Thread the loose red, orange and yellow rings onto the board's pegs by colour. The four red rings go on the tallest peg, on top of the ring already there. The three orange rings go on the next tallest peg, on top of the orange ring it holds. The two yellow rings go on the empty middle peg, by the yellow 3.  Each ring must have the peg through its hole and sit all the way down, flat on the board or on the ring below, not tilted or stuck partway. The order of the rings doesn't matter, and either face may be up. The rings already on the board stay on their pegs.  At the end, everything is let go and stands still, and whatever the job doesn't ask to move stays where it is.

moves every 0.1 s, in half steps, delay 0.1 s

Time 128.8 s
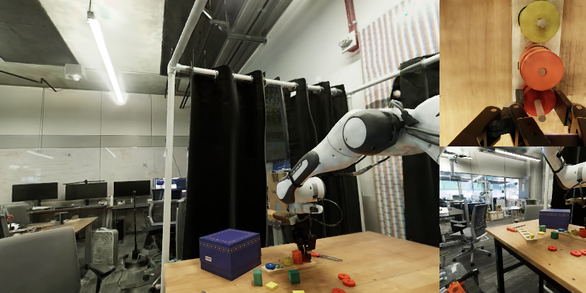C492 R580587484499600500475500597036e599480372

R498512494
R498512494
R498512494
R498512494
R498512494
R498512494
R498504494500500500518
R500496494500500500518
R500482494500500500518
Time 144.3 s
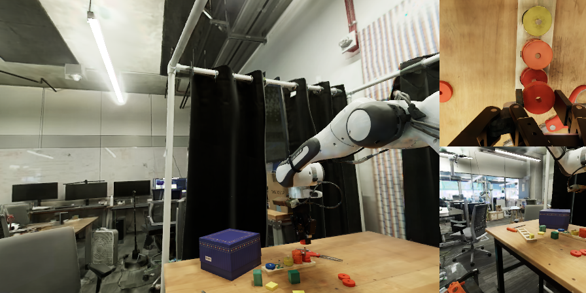C492 R581572483499600497471502596036e599477369

R498518499506504498490
R498516499506504498490
R498512499506504498490
R498508499506504498490
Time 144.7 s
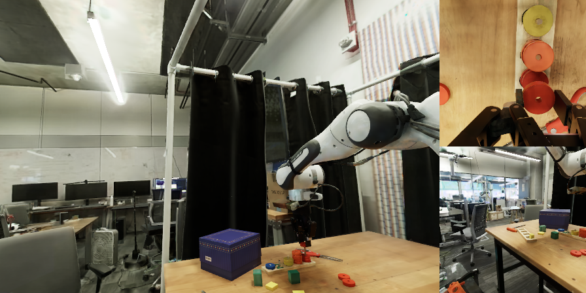C492 R581574483499600498471502596036e599477369

R498506499506504498490
R498504499504504499490
R499502496
hold
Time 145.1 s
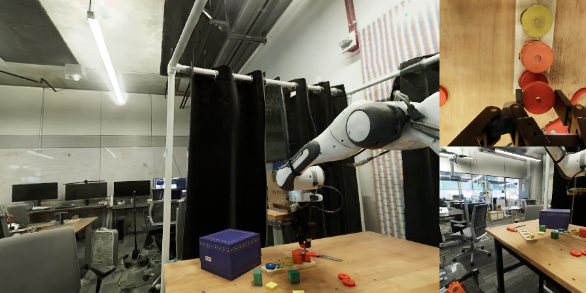C492 R581575483498600498472501596036e599477369

hold
hold
hold
hold
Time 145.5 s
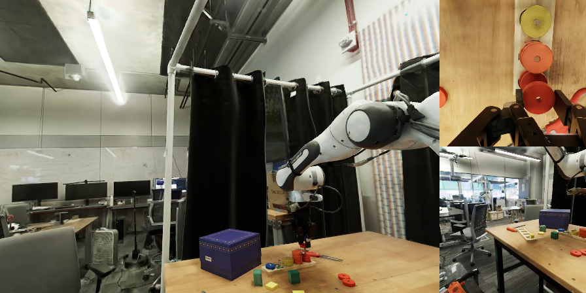C492 R581575484498600499472501596036e599477369

R503498497
R505496496
R505496496
R503496497
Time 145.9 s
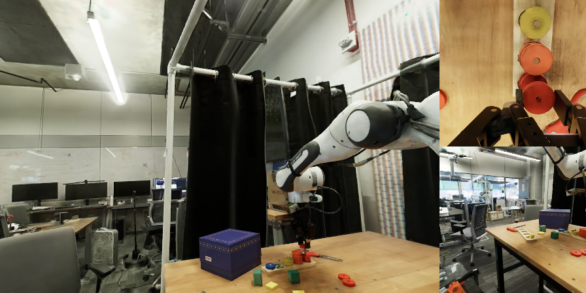C492 R580576483499600499473500596036e599477369

R503496497
R503496497
R503496497
R503496497
R503496497
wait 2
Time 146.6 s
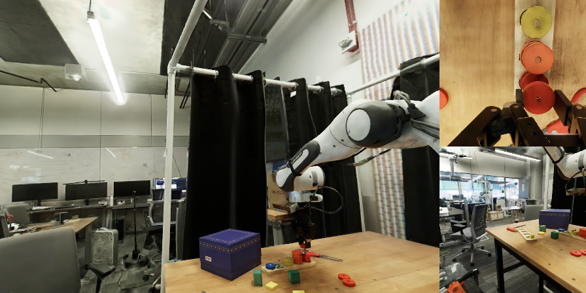C492 R581575483499600499473500596036e599476369

hold
hold
hold
R501500502
R499502502
R499500502
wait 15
R501502504
R501504504
R501504504
R501504504
R499504502
R499504502
R499504502
R499504502
R499504502
R499504502
R499504502
R499504502
hold
hold
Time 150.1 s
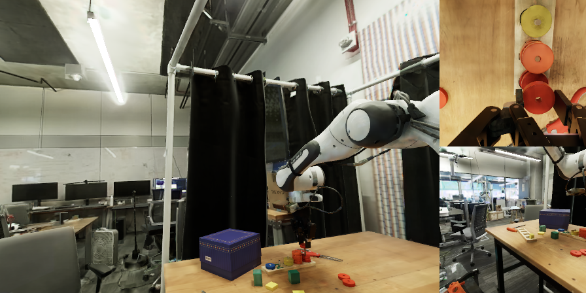C492 R581576483499600500473500596036e599477369

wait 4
R502504499
R500508500
R500514500
R501518502
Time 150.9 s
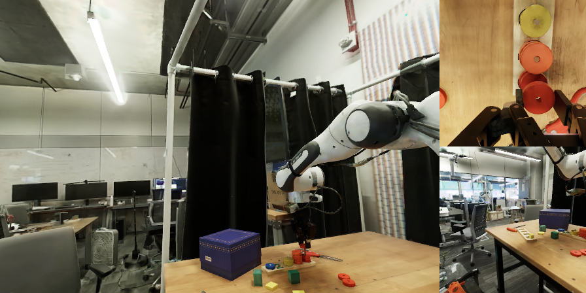C492 R581576483499600499473500596036e599477369

R501516504
R501518502
R501518502
R500514500
